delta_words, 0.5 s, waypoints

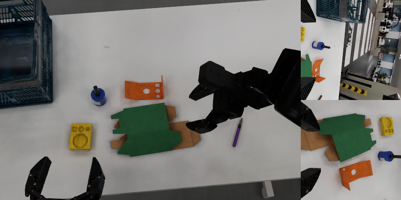R 111 825 318, -56 82 8, 16 2 99, 72. L -168 709 169, 10 26 96, 98 -17 -6, 102. Camera 905, 0 92 39, 100 0 0

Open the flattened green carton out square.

R right 18 down 31 near 33 tipaway 1 ccw 18 tipleft 5 open 8
